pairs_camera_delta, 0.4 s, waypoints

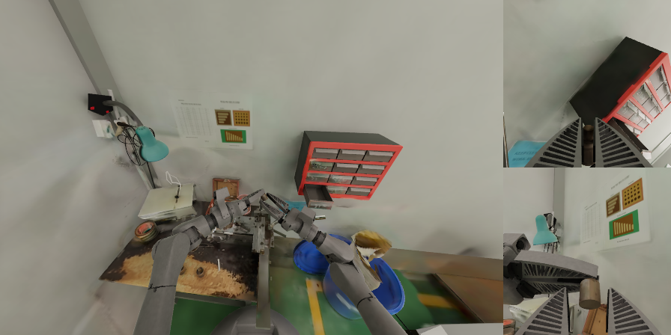R 65 146 649, -77 -51 38, 61 -43 66, 48. L 42 114 651, 76 -32 56, 50 -24 -83, 13. Base. Camera 757, 1 -84 -54

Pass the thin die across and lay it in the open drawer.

R: position x=-4 y=-6 z=+3 rotation rx=+0.2 ry=+0.0 rz=+0.1 grip=-43 | L: position x=+0 y=+0 z=+0 rotation rx=+0.0 ry=-0.1 rz=+0.1 grip=-13
